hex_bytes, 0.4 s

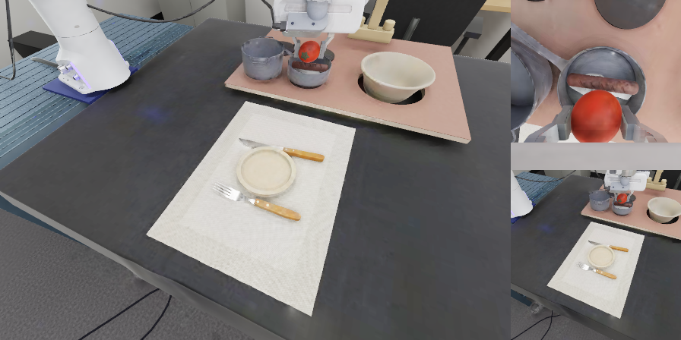R 134 269 570, 0 100 0, 99 0 -14, 50. Camera 389, -2 81 59, 100 2 0

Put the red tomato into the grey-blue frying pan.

7FF8078037FE7FB80AE5E
